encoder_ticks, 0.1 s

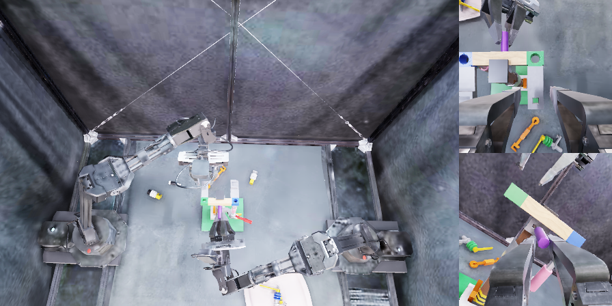R joints 19 42 -7 -94 106 86, 48 26 213, 97 15 21, -1 -79 61, 11. L joints 33 22 -30 -30 113 113, 142 79 278, -53 -1 -85, -2 100 0, 32. Camera -214 17 1256, 43 -1 -90, 2 -100 3
2261,2527,1968,975,3249,3022,11,2428,2294,1706,1710,3335,3334,32

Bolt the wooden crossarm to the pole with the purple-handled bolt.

2261,2531,1962,978,3246,3022,8,2428,2294,1706,1710,3335,3334,31
